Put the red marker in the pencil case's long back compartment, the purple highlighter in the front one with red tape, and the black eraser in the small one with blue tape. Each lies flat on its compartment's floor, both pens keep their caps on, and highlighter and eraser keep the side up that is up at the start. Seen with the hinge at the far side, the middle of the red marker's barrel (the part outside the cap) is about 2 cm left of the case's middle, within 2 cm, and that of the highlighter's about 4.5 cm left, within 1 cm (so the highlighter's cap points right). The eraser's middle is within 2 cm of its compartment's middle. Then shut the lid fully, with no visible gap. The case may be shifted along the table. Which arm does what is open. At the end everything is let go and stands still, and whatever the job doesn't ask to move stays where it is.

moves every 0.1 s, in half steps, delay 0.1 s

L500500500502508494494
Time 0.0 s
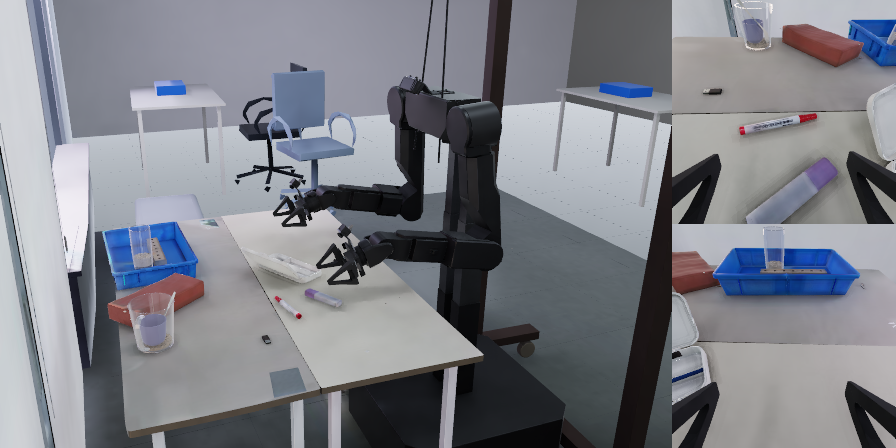C520 R451674747412536468465498594099e560673798 L489676642411536472469498595099e607673670

L498500506504518489494
L499494496502524484487
L496484492500528483491
L493476491498528482486
L495480492498528482491
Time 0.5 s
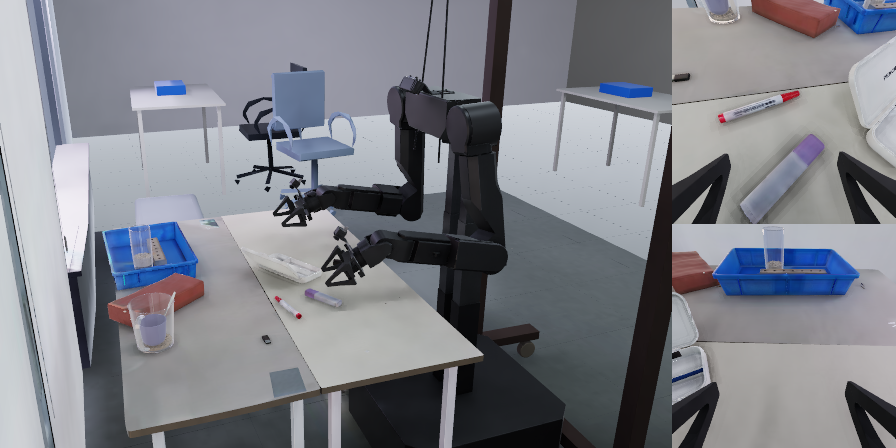C520 R451674747412536468465498594099e560673798 L491679645415552492488496599082e607671660

L493482495498530482486
L496490494497528480492
L495496496495528479481
L496504499495530479486
L495506496493530478493
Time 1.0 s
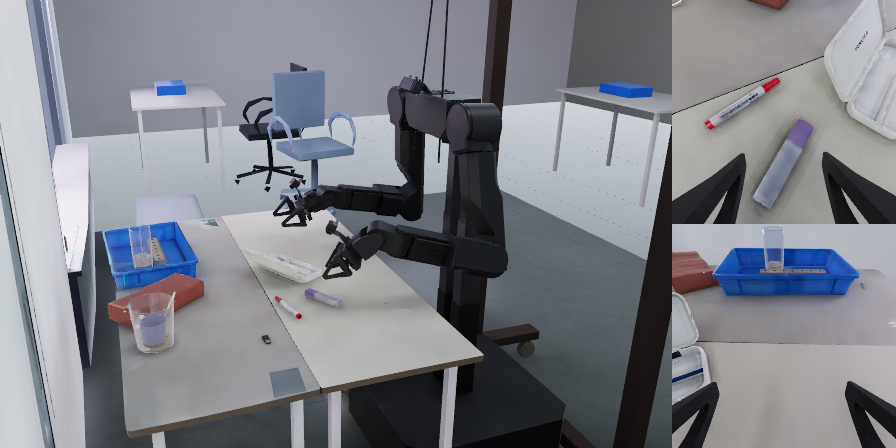C520 R451674747412536468465498594099e560673798 L491675645426566513514497599055e602665643

L496506492492528476500
L495504496491528478500
L496504494490530480500
L496506494488530479500
L497506490487528478500
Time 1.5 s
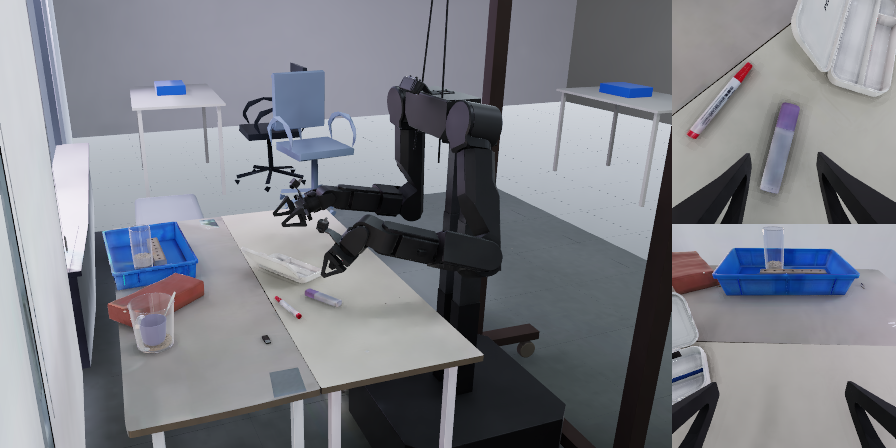C520 R451674747412536468465498594099e560673798 L492676646446580526541498591051e594657629

L495506496488528479500e457442438
L498508495486528480500e457436436
L500518487486520485500
L498522493493510491500
L501526498496506492500e487474478
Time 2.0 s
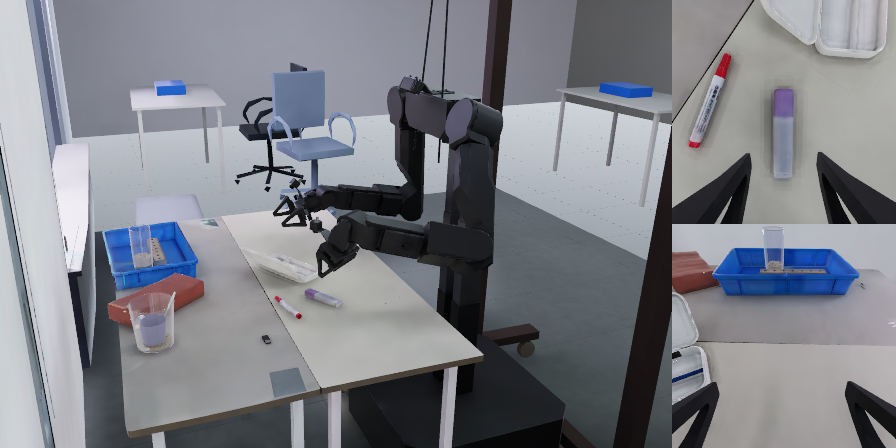C520 R451674747412536468465498594099e560673798 L492677645464589527560500580051e585646617

L497524501e491472478
L500518489
L496518492
L498520495
L499518496e498486489
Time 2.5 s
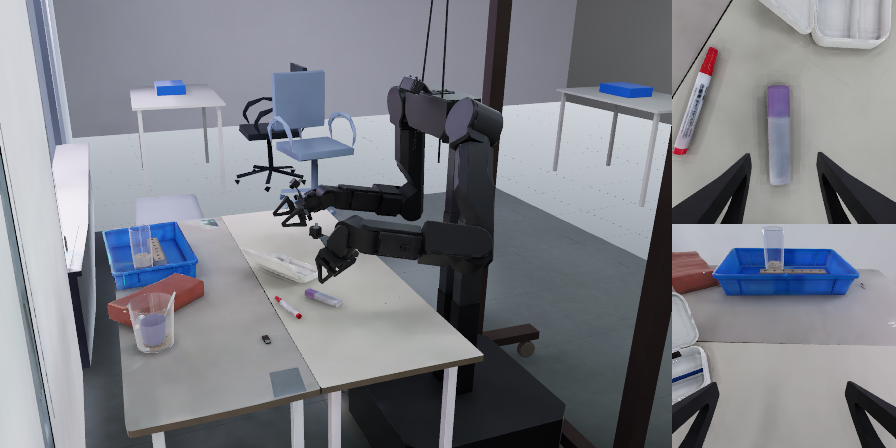C520 R451674747412536468465498594099e560673798 L492681646467590528562499578051e584643615

L501512498e496486488
L503506492
L495498492
L494498494
L494498494
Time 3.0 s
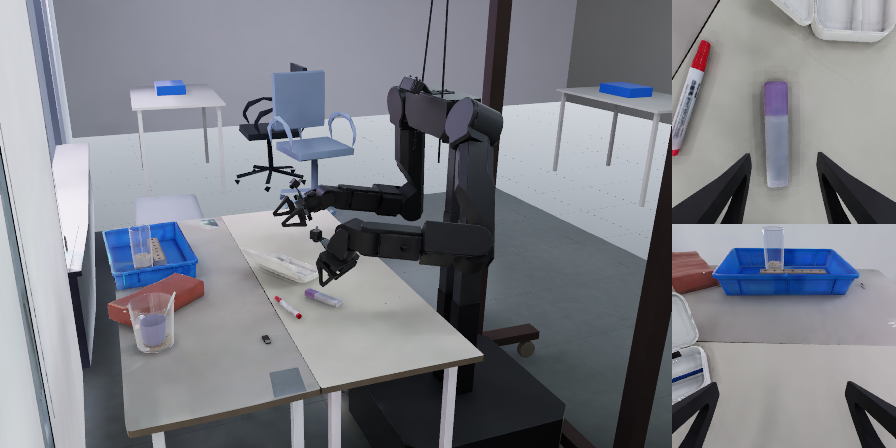C520 R451674747412536468465498594099e560673798 L493683646468591527563499578051e584642614

L498502495
L499504496
L501502498
hold
hold
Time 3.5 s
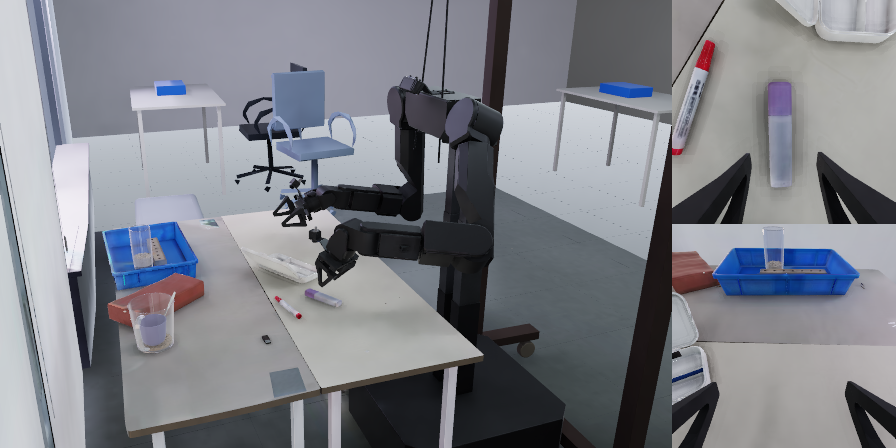C520 R451674747412536468465498594099e560673798 L492683645468591527562499578051e584641614

hold
L497516501
L494532500
L498530499
L498530506
L495530513
L496534516
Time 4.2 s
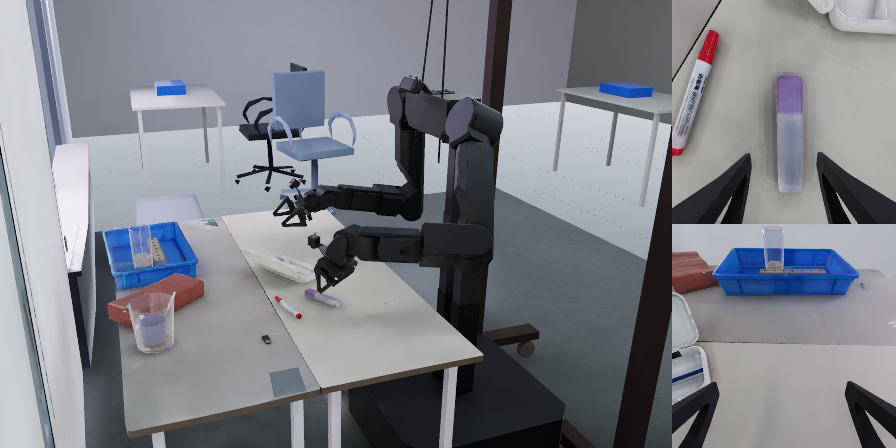C520 R451674747412536468465498594099e560673798 L491687643467591526561500579051e583641614

L496528516
L498520512
L500520513
L499522515
L498524518
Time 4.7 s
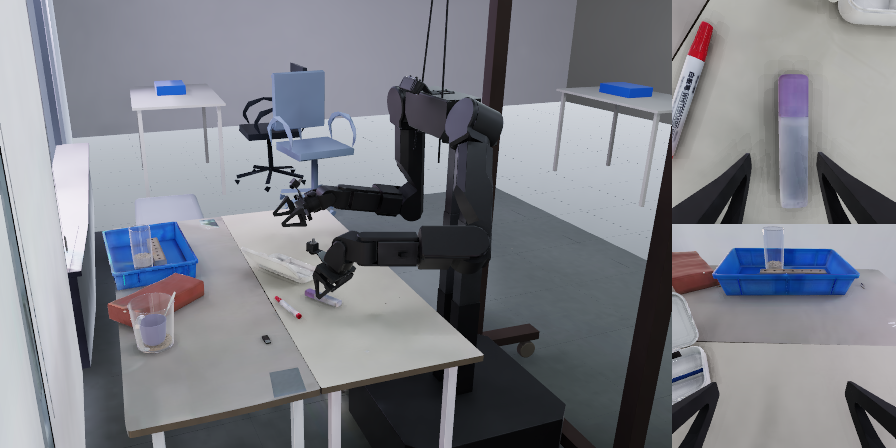C520 R451674747412536468465498594099e560673798 L491691643467591526561500579051e582642615

L498524518
L499518515
L500512513
L500508513
L501508515
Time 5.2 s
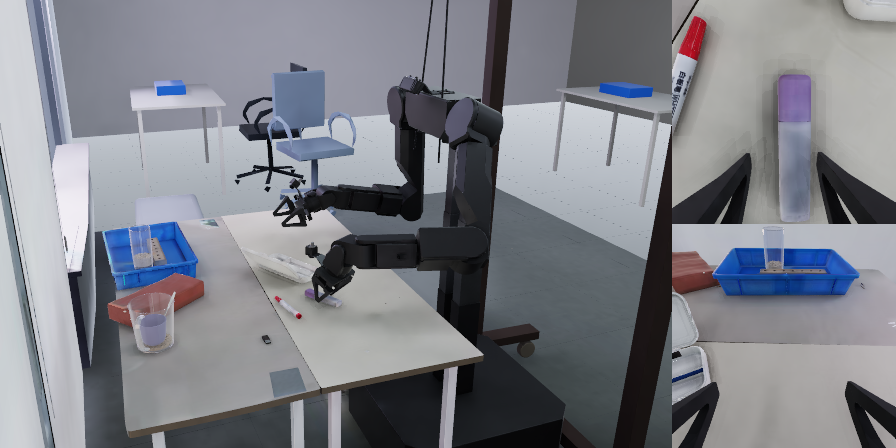C520 R451674747412536468465498594099e560673798 L490694644467591526561500579051e581643616

L501508515
L501508515
L500506511
L504506506500500500464
L504506501500500500464
L503502503500500500477
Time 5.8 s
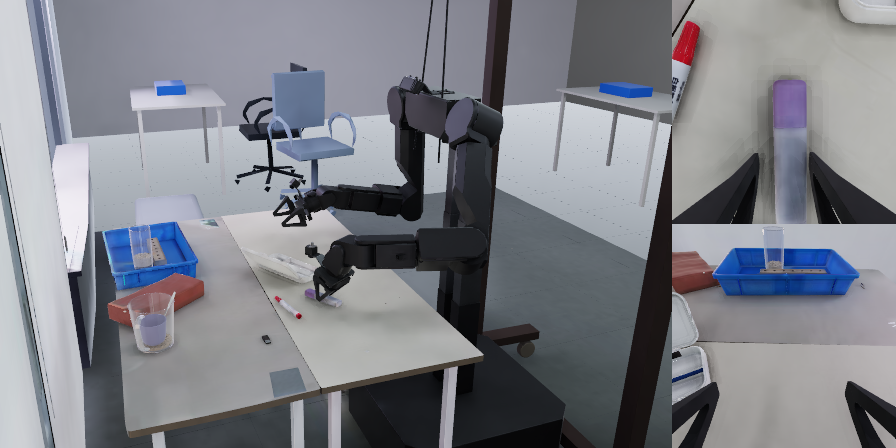C520 R451674747412536468465498594099e560673798 L490694645467591526562500579031e581644616

L499498502500500500492
L499498502500500500492
L499498504502500501492
L499498504
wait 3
L500486500
L500476500
L500460513
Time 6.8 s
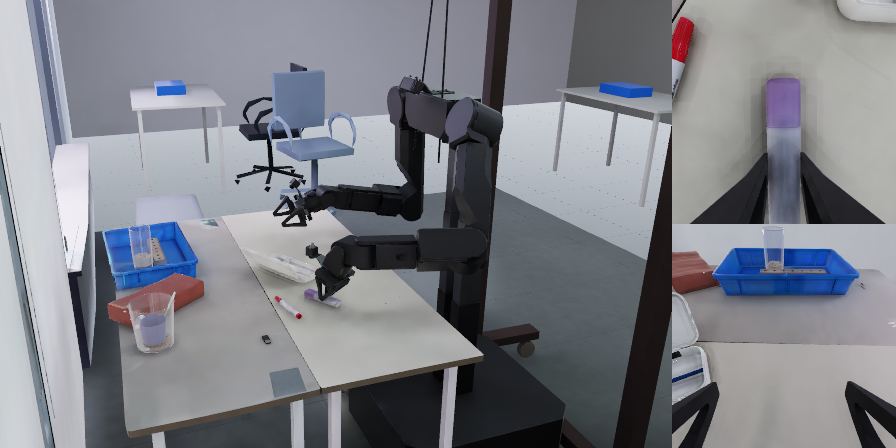C520 R451674747412536468465498594099e560673798 L490694645468591527562499579024e581644617

L499446521
L497440537500504506490
L496442545498506506490
L495446560501506504490
L490450571502506505490
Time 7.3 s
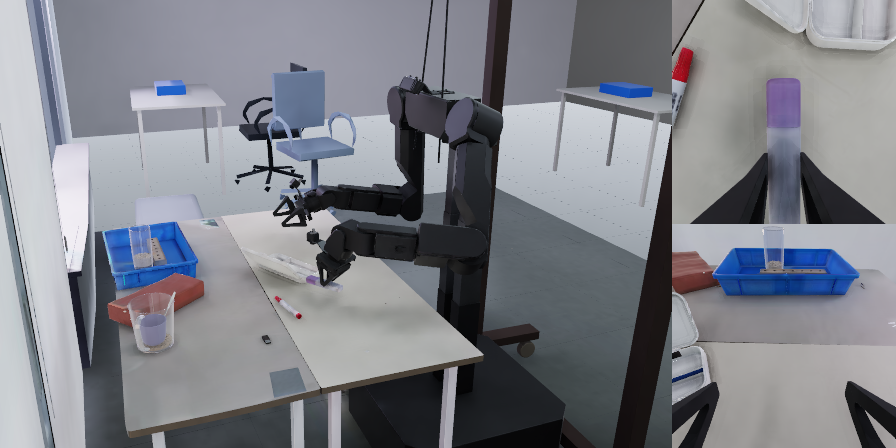C520 R451674747412536468465498594099e560673798 L491685652469592525562499579024e581644617

L487454572502506505490e470492500
L487460572502506505490e463486495
L485462565498510506490
L481464563501506504490
L476470572501506504490
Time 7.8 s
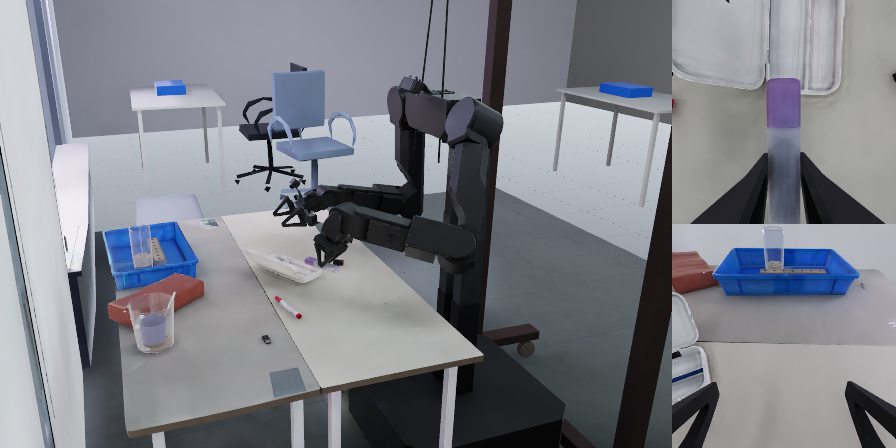C520 R451674747412536468465498594099e560673798 L489679668470591527563498578024e574645619

L474472573500508506490e443486509
L471476564498506506490e439476504
L473480558497508503490
L471490564
L466500566
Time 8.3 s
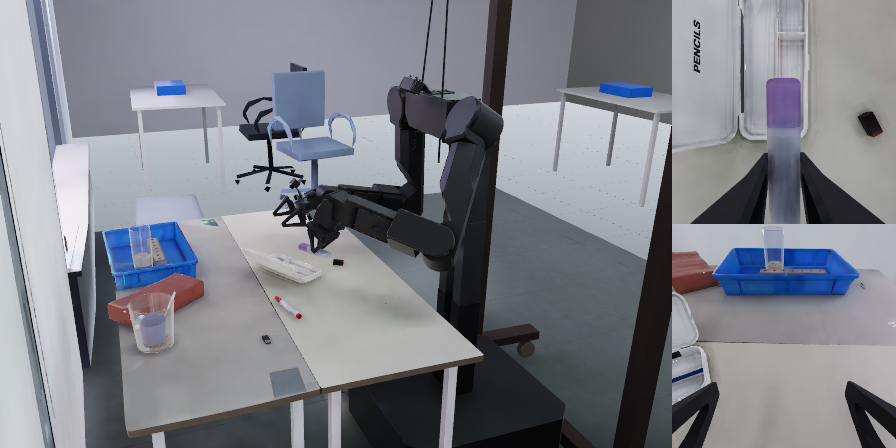C520 R451674747412536468465498594099e560673798 L484675684469590529566498575024e562645624

L463510548497502501490e443482518
L463514531e447472506
L473512516494502500490
L480520508
L487522508
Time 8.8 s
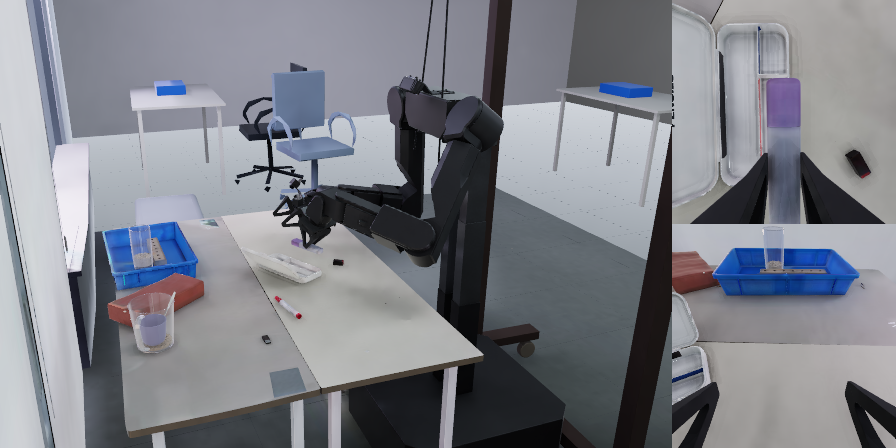C520 R451674747412536468465498594099e560673798 L478677696469590530568499574024e552644630

L487522500e482484496
L488518498e481480493
L493510491
L492508487
L494512487
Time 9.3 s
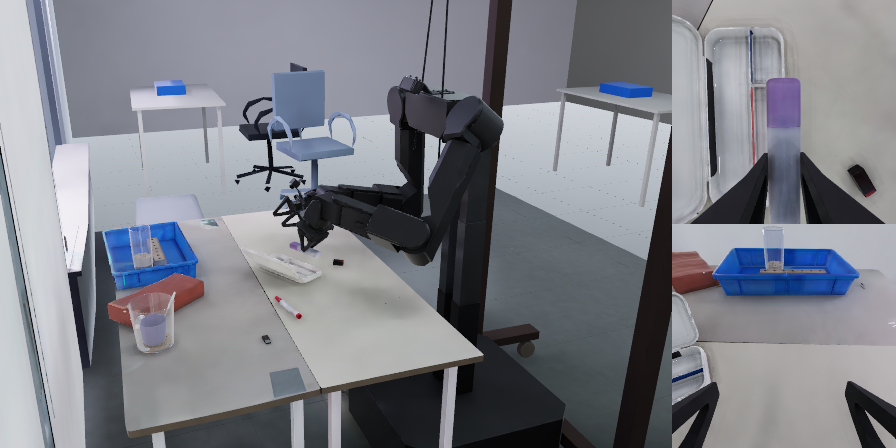C520 R451674747412536468465498594099e560673798 L476681699469590530568499573024e549643631

L497518486
L497520486
L498514487e495486490
L498508487e493486489
L498502487
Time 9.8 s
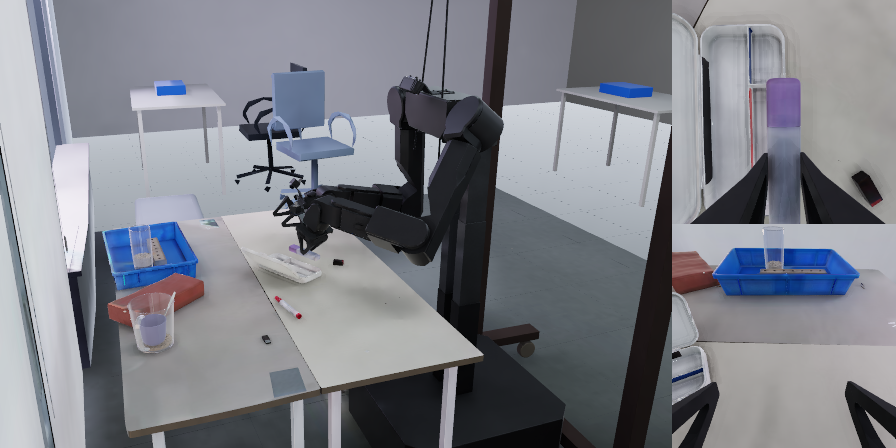C520 R451674747412536468465498594099e560673798 L476684699469590530568499573024e549643631

L492496480
L494496481
L494498481
L495500485
L498502493
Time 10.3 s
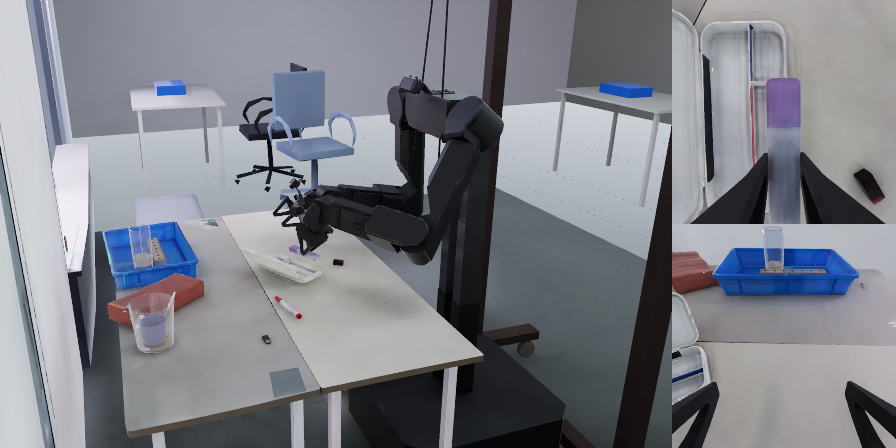C520 R451674747412536468465498594099e560673798 L476684698469590530568499573024e549642630

hold
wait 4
L494508494
L489516490
L491516488
L495516492
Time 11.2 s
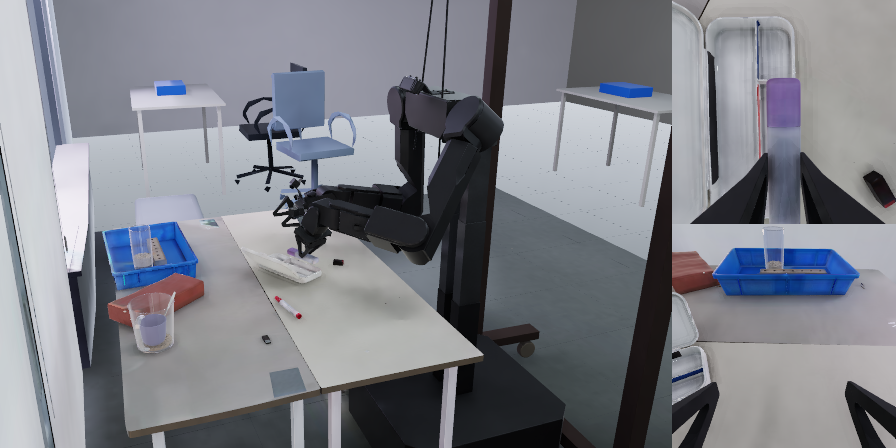C520 R451674747412536468465498594099e560673798 L474686697469590529567499574024e548642630

L497514497
L497516497
L497514497
L498516499
L499516502
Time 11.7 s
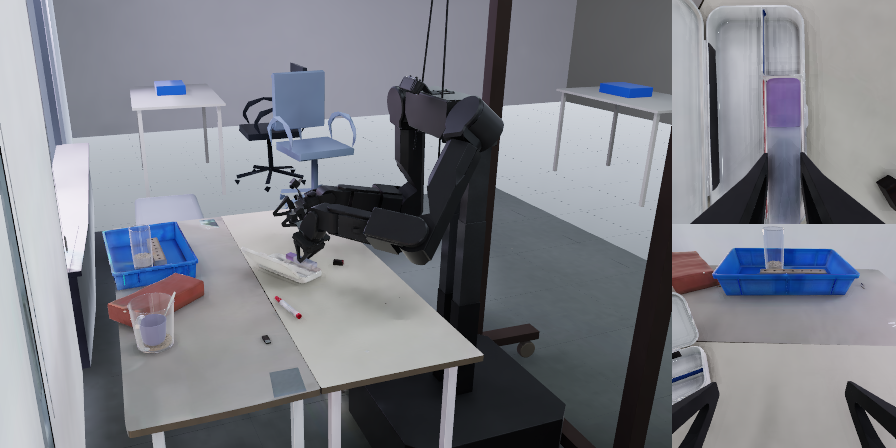C520 R451674747412536468465498594099e560673798 L473689695469590530567499574024e548642630

L503514503
L502508505
L502504505
L502504505
L502504505
L501504504498500499514
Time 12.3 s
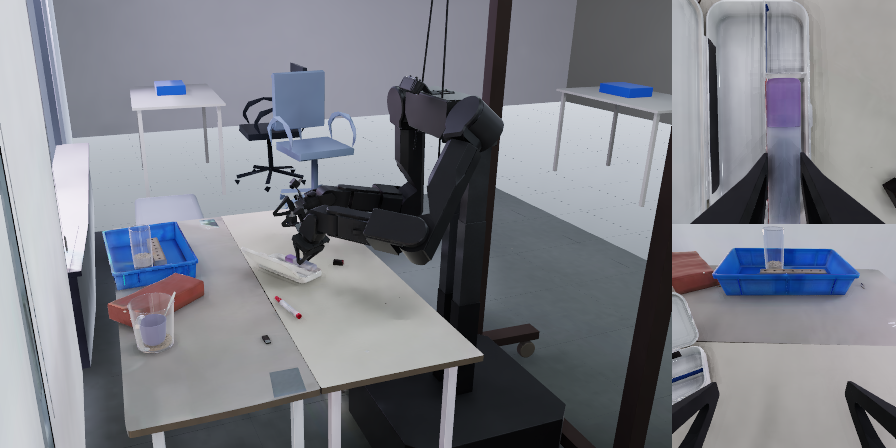C520 R451674747412536468465498594099e560673798 L473690695469590529567499574024e548642630

L502504507
L501504504
L502502505500500500493
L502502505500500500491
L501500504500500500494
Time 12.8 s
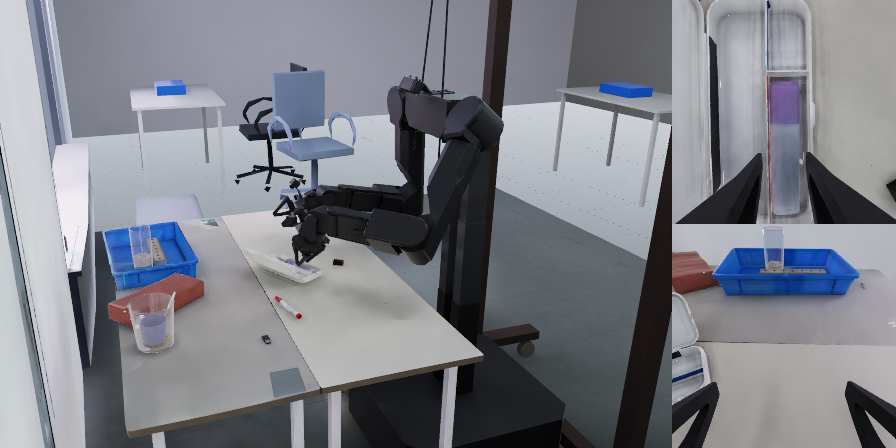C520 R451674747412536468465498594099e560673798 L473690694469591529567499574031e548642630

L500498506
L499498504
hold
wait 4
L502488501
L504480501
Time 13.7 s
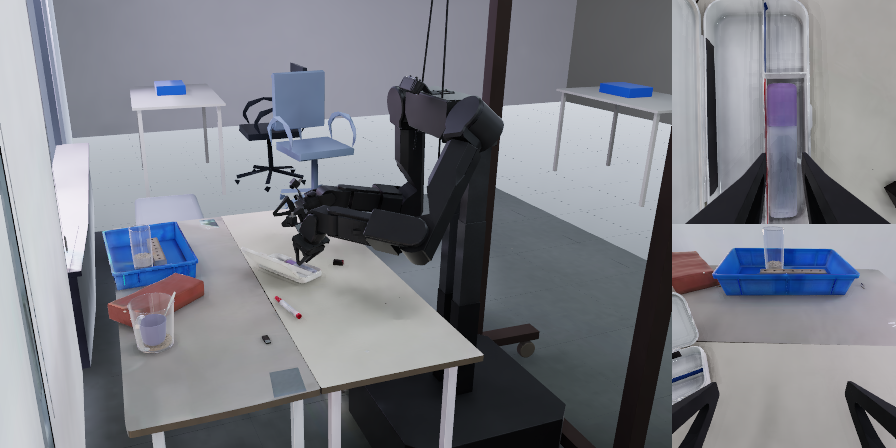C520 R451674747412536468465498594099e560673798 L473691695469591528567499575027e549642631

L514466507502490501500
L527452514503482503500
L547452530505482504510
L558454534505478504510
L561456532505476504513
